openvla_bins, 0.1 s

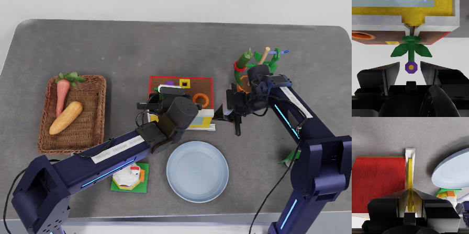R 126 0 857, -68 31 67, -1 91 -42, 7. L -17 -75 787, -2 -63 77, -100 -1 -3, 40. Camera 865, 4 -43 -90

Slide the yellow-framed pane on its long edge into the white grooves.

141 136 121 123 135 143 12 125 133 121 125 127 130 119
